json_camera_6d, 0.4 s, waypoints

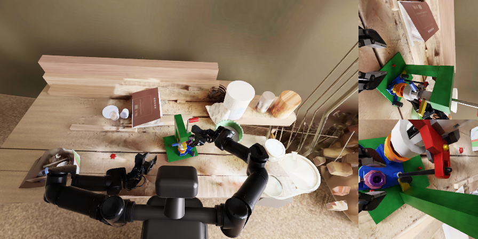R 74 158 1352, -69 28 67, 20 -81 55, 48. L -171 227 1175, 37 -45 81, 91 35 -22, 47. Camera 1276, 2 -56 -83
{"right": {"position": [0.074, 0.158, 1.352], "rotation": [-0.697, -0.510, -0.504, 0.199, -0.813, 0.548], "gripper": 0.048}, "left": {"position": [-0.171, 0.227, 1.175], "rotation": [0.187, -0.821, -0.540, 0.912, 0.349, -0.215], "gripper": 0.047}}

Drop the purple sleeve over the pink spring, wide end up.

{"right": {"position": [0.096, 0.152, 1.330], "rotation": [-0.697, -0.512, -0.502, 0.199, -0.811, 0.551], "gripper": 0.052}, "left": {"position": [-0.171, 0.227, 1.175], "rotation": [0.186, -0.821, -0.540, 0.912, 0.349, -0.216], "gripper": 0.048}}
